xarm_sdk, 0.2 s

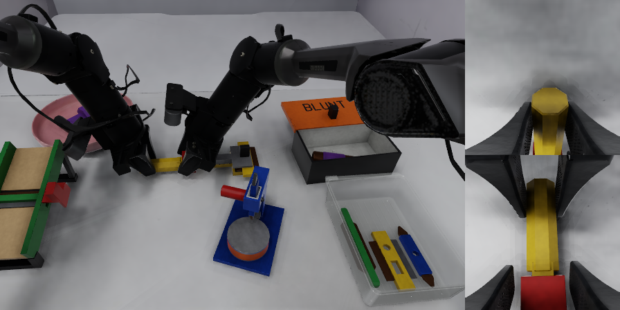R 431 51 25, -3 56 -83, 100 6 0, 43. L 428 120 19, 2 -31 -95, 100 6 0, 25. Camera -2 -16 427, 74 -4 -67, -5 -100 0
right.set_servo_cartesian([430.8, 51.1, 24.9, 180.0, -33.9, 93.5])
right.set_gripper_position(365)
left.set_servo_cartesian([428.4, 120.0, 19.3, 179.9, 18.1, 93.4])
left.set_gripper_position(212)

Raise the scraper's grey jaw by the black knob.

right.set_servo_cartesian([430.8, 37.7, 37.0, 179.9, -33.5, 93.6])
right.set_gripper_position(373)
left.set_servo_cartesian([428.4, 119.9, 19.3, 179.9, 18.1, 93.4])
left.set_gripper_position(0)
